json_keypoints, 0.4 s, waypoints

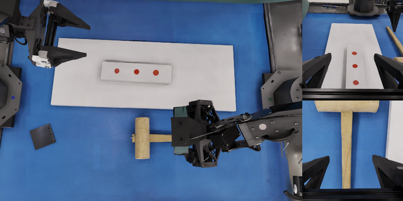R -109 -108 100, 1 41 -91, 100 3 2, 65. L 105 149 192, -6 -98 -17, -100 6 3, 65. Camera -138 -2 666, 20 -3 -98, 1 -100 4
{"right": {"points": [-109.8, -157.2, 209.5, -151.5, -109.8, 99.0, -67.0, -107.2, 100.7]}, "left": {"points": [112.5, 266.6, 212.9, 62.4, 151.2, 193.3, 147.2, 146.2, 190.6]}}

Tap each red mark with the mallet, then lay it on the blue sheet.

{"done": true}
